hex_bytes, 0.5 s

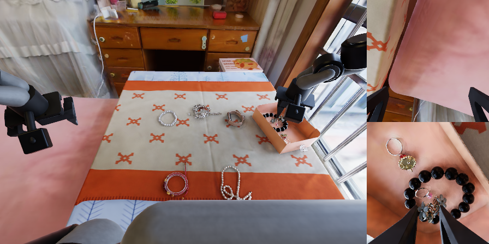R 337 394 397, 0 100 0, -89 0 45, 24. L -340 332 295, -10 97 23, -90 1 -44, 89. Base. Camera 438, 0 73 69, 100 0 0

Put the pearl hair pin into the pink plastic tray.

7FB8068128077FA7FC9CC800800800800800800029800800800
